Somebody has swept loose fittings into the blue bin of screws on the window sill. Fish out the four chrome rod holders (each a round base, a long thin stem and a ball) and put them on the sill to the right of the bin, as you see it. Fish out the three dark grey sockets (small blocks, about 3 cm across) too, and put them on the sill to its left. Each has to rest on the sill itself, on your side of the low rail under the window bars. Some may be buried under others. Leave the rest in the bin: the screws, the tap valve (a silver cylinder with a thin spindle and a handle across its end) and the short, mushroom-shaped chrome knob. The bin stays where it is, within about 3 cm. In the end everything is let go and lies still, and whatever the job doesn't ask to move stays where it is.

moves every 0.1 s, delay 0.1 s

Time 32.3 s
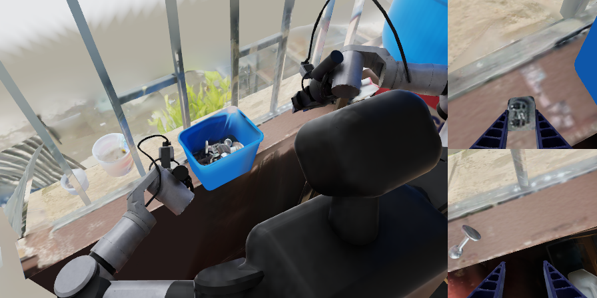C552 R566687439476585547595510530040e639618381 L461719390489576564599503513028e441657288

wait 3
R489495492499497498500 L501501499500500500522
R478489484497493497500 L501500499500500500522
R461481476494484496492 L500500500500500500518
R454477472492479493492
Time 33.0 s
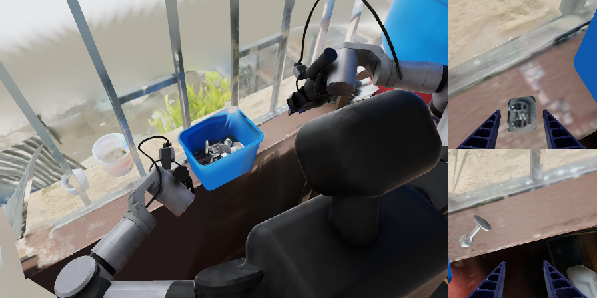C552 R559684433476588541592507538038e634617383 L462720390490577563599503513047e441657288

R451476470491475494485 L500485496
R453478469490473495488 L501472491
R454484470490473497487 L494456481499499502500
R453488469490472498492e449508508 L488451470497498503500
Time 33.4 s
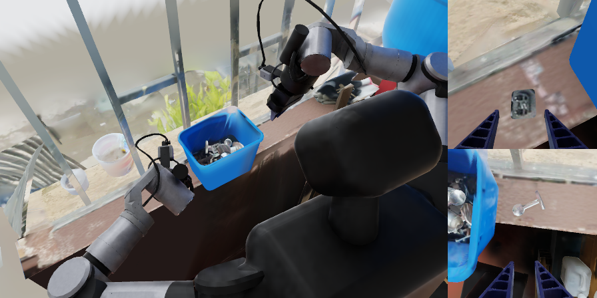C552 R539676419473595517571508570021e615617389 L461713386489578562599503513049e439652286

R450498472490473500500e445513505 L480451465495497504492
R444506474489473502500 L475457461492496505492e493467479
R451517485492479502500 L472463464493496506495e496472478
R456523492494485503500 L473470466494497505500
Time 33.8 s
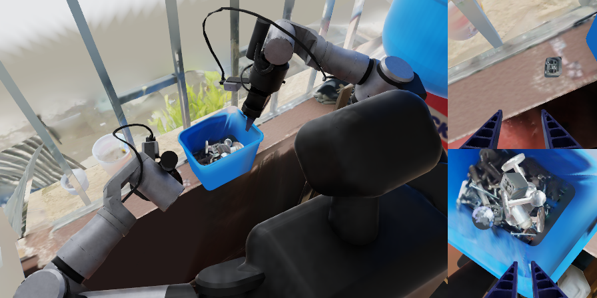C552 R518677407471595491536519591016e593621390 L452695370482583553598510518042e436638278

R472523497496493501500 L479479473496498504500
R483520499 L485484482498498502500
R493511502 L494492491
R499504500 L497496499
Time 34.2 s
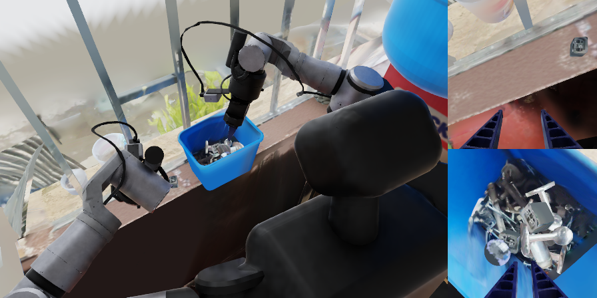C552 R506685406470594484526524593016e580626388 L445687360477585547597515521041e435628270

hold
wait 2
R499505501
R498509500
R498510499500499500500
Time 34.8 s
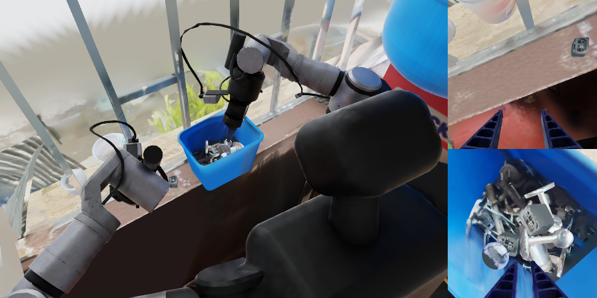C552 R506687406470594484526524593016e579626388 L445687360477585547597515521041e435627269

R499506500
R499506499
R498508499
R497510498
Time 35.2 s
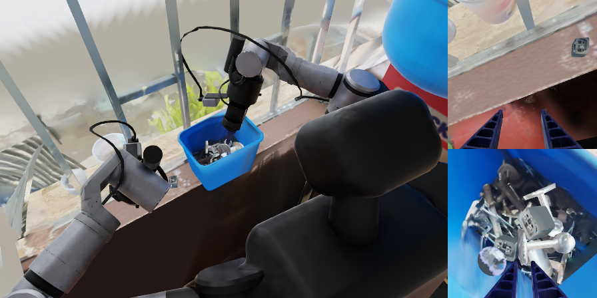C552 R505689406470594484526524594016e579628388 L445686360477585547597515521041e435627269

R497510498
R497510498
R497510498
R497509498
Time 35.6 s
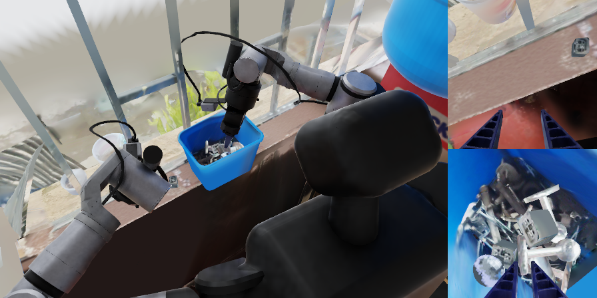C552 R504693405470594484525524594016e578630387 L445686360477585547597515521041e435627269

R499505499500500500485
R500502500500500500485
R500501500500500500494
R500500500500500500494
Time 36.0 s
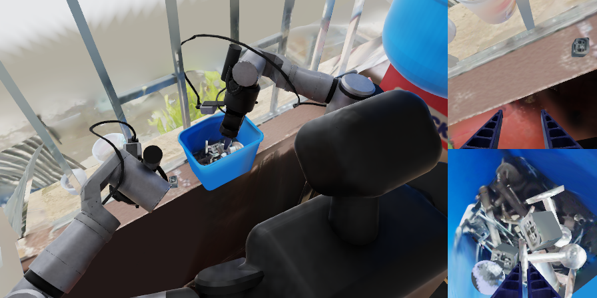C552 R503695404470594484525524594007e578631387 L445686360477585547597515521041e435627269

R500500500500500500494
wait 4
R501493501
R501485501
R503471503
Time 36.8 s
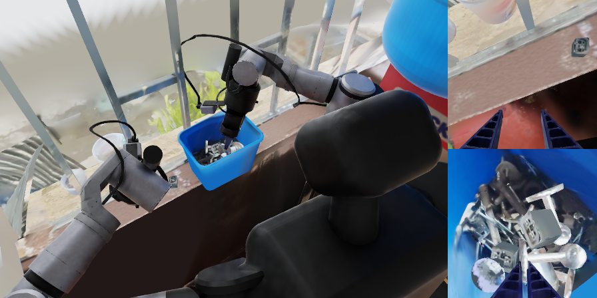C552 R504694405470594484525524594007e578630387 L445686360477585547597515521041e435627269

R504461503
R506456505501501502494
R507457506
R507463505
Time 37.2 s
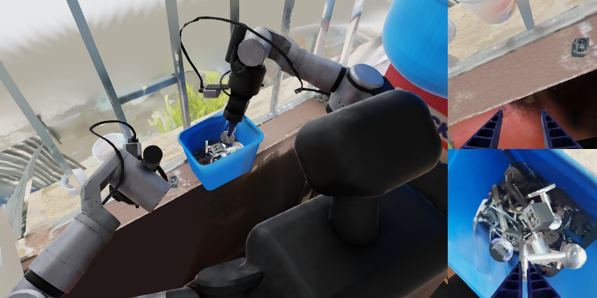C552 R507679406470594484526524594007e579623387 L445686360477585547597515521041e435627269

R506469504501500501494
R503483503
R500494501
R499498499
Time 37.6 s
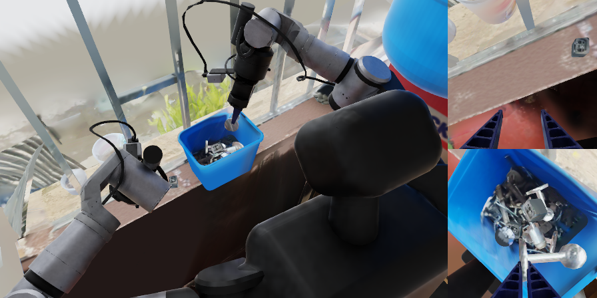C552 R509669408469594486526523594007e580617387 L445686360477585547597515521041e435627269

R499499499
R499499499
R499499499
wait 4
R513496506501500501494
R526493512502500502494
R540496527504501504494
R545499537505500506494
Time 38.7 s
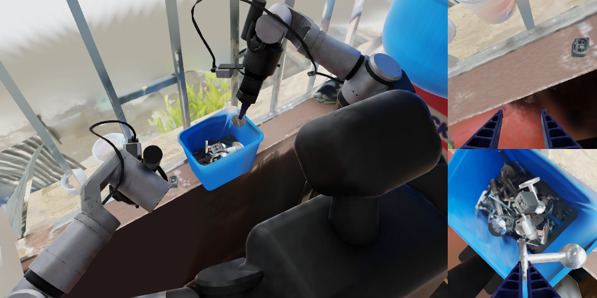C552 R516667412466593488525522594007e588618389 L445686360477585547597515521041e435627269

R547514541505501506494
R544527538505502507494
R541542532503501506494
R537549526502501505494
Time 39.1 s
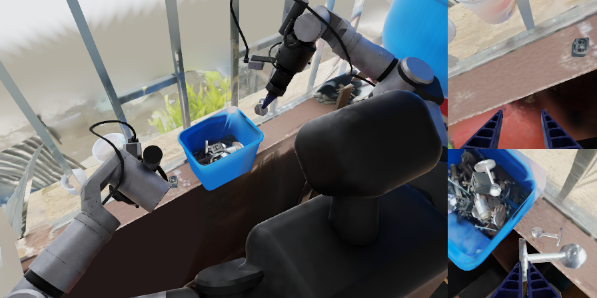C552 R535674429457590495524517596007e608623391 L445686360477585547597515521041e435627269

R530556521501501503494
R525559519501500502494
R517559516
R513557514500501500494
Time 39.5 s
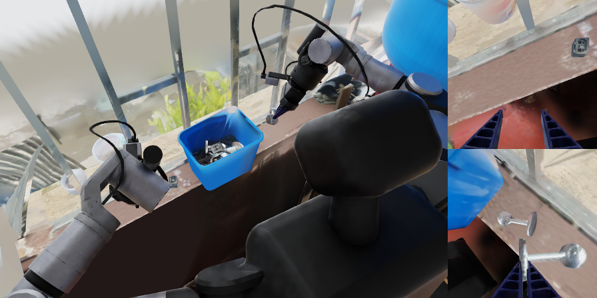C552 R546696438452588497522515596007e618634390 L445686360477585547597515521041e435627269

R507544509
R506534505
R501520503
R502514501
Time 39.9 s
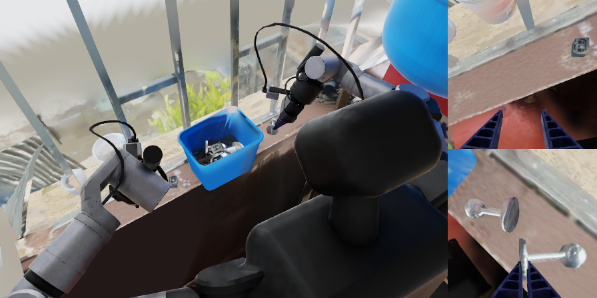C552 R548712441451587498523515596007e616641390 L445686360477585547597515521041e435627269

R502507501
R502504500
R502502500
R501502500
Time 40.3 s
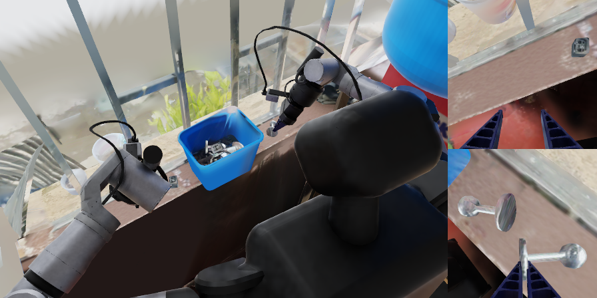C552 R548715442452588498523515596007e615643390 L445686360477585547597515521041e435628271

R501502500
R501502500
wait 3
R501501500500501500522 L511495507
R501501500500501500522 L521490513501499498500
R501500500500500500515 L535482523502499495500
L543478527502498494500
R503487500501501500500 L548476532503497492508
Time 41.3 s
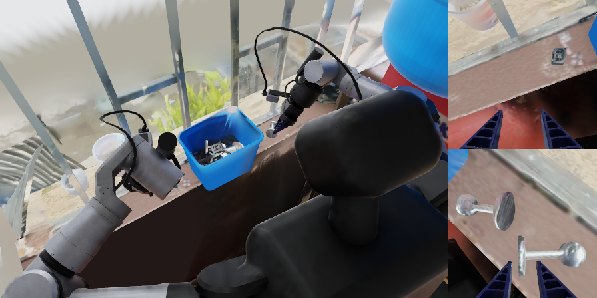C552 R549715442452588498524515596027e616642390 L455682366480586547597510523041e436632282

R507474501502502499500 L548477533502496491508
R509468502507507497500 L548481535502496491509
R509467501511511496500 L548485536502496491505e520491545
R511469496514511494509 L547495537502496490500e521492540
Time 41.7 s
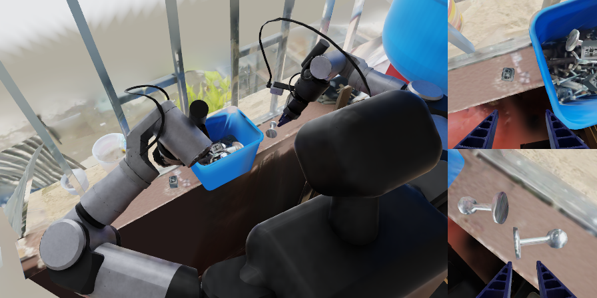C552 R553705443455589509534508594027e623636389 L476673380489586549595496530051e442635304

R513470495516513493509 L546503539502496491500
R517470490516514494509 L539521537501496491500
R521470486515514494505 L533532536501497492500
R518477487511510495500 L520541527500497494500
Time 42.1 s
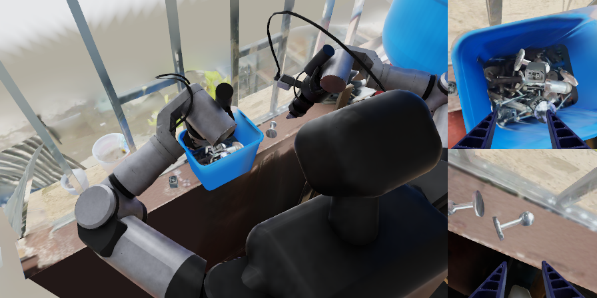C552 R561692442470587538554483582038e634626384 L494677396498585552592481534052e451636318

R513483489507505497500e510494493 L512543520500497495500
R508492494503502498500 L504535513499498497500
R500497498 L502526509
L501512506
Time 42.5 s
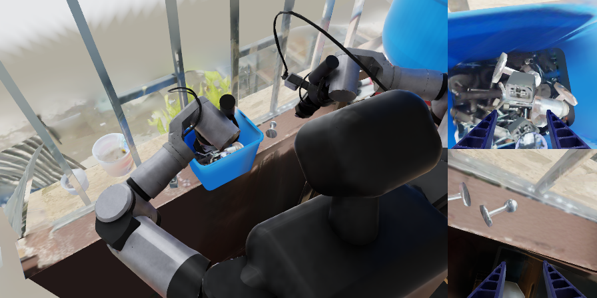C552 R566687438477585547559474576039e638623382 L498692405502585552590476537052e455645322

L501505501
hold
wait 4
L500504502501504503495
L499506505502507506495
